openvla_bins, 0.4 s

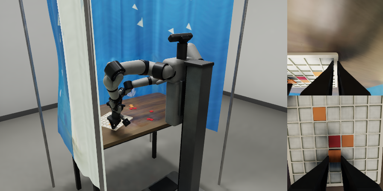R -208 149 1610, -18 98 5, -85 -18 49, 24. L -203 216 1458, -22 86 45, -50 30 -81, 7. Camera 719, 0 -94 -34

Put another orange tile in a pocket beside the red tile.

128 132 130 128 128 127 51 128 128 128 128 128 128 6
